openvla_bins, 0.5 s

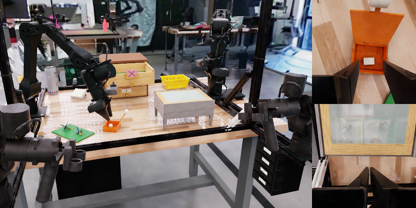R 235 -82 1186, -13 94 32, -23 -35 91, 0. L -192 49 1116, 36 88 31, -8 36 -93, 34. Camera 503, 0 -93 -36

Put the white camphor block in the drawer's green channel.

128 128 128 128 128 128 0 128 139 133 129 127 126 110
